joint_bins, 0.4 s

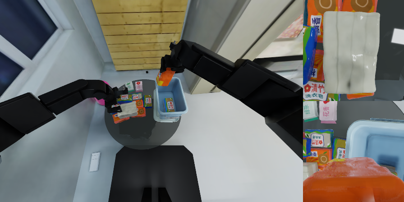R joints -56 22 64 -88 -72 -46 69, 636 -64 306, 26 30 -92, 16 -95 -27, 70. L joints 39 -47 -62 87 47 -37 -57, 498 219 177, 6 -26 -96, -96 -27 1, 99. Torso joints 154. Base. Camera 218 24 691, 51 0 -86, 0 -100 0

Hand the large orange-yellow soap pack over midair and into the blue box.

119 127 146 129 144 112 132 129 128 133 125 117 118 127 135 255 128 128 128 128
